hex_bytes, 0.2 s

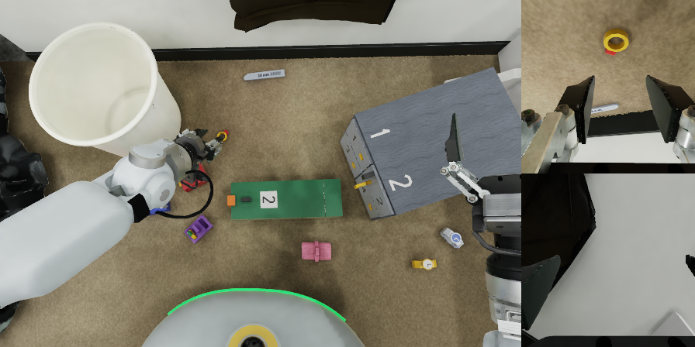R 250 386 150, -10 -18 98, 79 -61 -3, 100. L -173 790 251, 23 82 53, -92 0 40, 45. Camera 860, -7 98 19, 100 7 0

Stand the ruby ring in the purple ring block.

80080080080080080000082580785E7BA8017AB89D
